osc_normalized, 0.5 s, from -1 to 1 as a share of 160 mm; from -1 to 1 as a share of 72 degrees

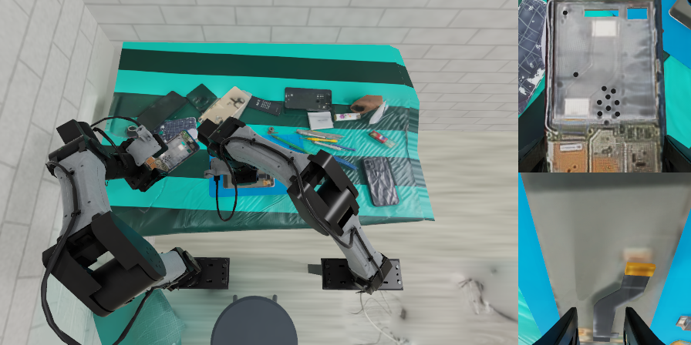R 270 71 28, -3 -20 -98, 100 6 -4, 31. L 272 319 116, 35 -36 -86, -76 -65 -3, 73. Camera 29 49 824, 30 0 -95, 1 -100 1

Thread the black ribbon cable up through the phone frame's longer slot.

[-0.007, 0.012, 0.000, 0.006, 0.002, 0.006, 0.39, -0.001, 0.000, -0.001, 0.003, 0.005, 0.004, -0.22]
